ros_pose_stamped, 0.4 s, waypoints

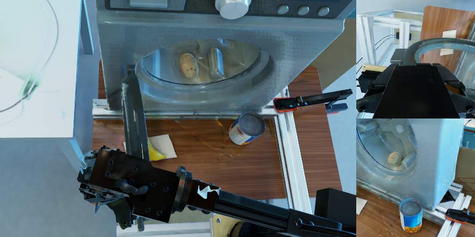R 71 252 304, 0 -13 -99, 99 12 -2, 47. Camera -2 250 817, 34 -14 -93, -3 -99 13
pose: {position: {x: 0.0709, y: 0.2520, z: 0.3043}, orientation: {x: 0.661, y: 0.748, z: -0.047, w: 0.041}}
gripper: {position: 0.0466}

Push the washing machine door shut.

pose: {position: {x: 0.0768, y: 0.2006, z: 0.3058}, orientation: {x: 0.595, y: 0.800, z: -0.045, w: 0.059}}
gripper: {position: 0.0470}
